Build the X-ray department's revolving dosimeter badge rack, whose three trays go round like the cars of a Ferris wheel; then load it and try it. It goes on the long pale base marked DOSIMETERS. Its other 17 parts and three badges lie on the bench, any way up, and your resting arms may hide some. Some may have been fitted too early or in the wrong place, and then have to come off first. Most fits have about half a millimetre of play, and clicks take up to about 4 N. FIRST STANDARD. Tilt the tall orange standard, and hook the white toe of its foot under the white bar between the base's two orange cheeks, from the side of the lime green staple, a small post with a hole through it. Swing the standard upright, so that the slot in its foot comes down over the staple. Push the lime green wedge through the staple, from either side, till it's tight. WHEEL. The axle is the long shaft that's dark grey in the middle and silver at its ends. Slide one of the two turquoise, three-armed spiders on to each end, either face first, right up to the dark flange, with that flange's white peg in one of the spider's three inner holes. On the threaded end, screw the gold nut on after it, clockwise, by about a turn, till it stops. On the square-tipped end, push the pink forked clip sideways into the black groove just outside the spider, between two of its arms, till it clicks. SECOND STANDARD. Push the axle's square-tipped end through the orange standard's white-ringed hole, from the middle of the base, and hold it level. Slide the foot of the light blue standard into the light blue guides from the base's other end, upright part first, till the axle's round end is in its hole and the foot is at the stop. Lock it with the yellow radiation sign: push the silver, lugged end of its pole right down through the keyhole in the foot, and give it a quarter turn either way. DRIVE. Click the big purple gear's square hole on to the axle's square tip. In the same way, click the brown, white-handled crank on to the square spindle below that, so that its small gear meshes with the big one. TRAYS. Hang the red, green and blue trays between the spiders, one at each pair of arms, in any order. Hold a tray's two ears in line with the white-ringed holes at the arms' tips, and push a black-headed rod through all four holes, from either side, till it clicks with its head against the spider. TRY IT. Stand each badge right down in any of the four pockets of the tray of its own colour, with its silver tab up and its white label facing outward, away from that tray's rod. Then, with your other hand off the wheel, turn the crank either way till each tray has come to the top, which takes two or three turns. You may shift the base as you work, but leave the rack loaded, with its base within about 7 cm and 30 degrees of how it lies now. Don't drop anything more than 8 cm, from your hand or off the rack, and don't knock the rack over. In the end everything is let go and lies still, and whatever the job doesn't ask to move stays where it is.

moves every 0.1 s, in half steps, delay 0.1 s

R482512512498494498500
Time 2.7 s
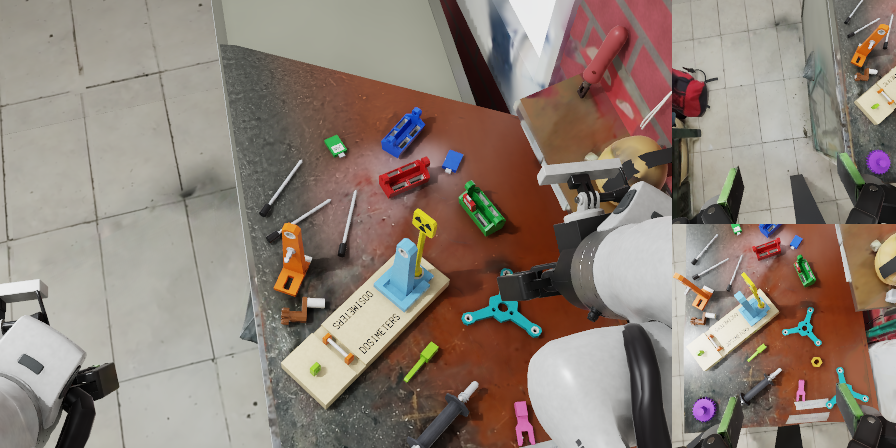C558 R559708355488589543597501523088e583660210 L422705321491588547597497524087e474662180

R466526522495488497500
R448538534493484495460
R447538538494484493460
R448534536494482493460
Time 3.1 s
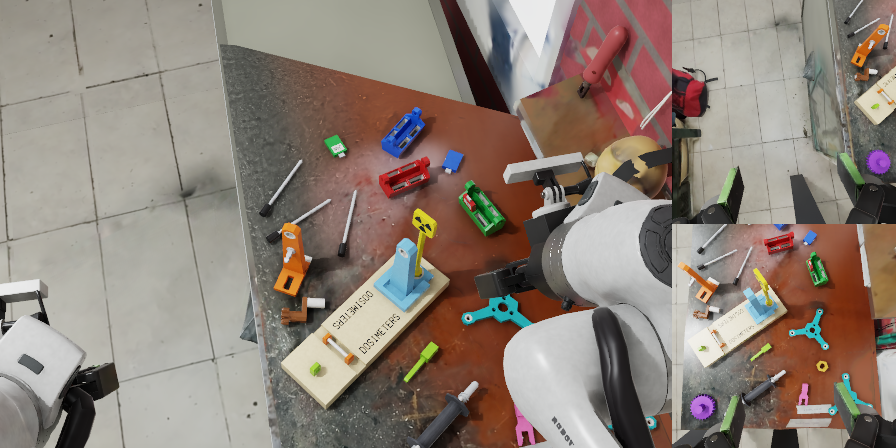C558 R550715360488591538594499533074e584653218 L422705321491588547597497524087e474662180

R448536536495482495460
R450536535493482495466
R448538536493484495475
R466522524495490497485
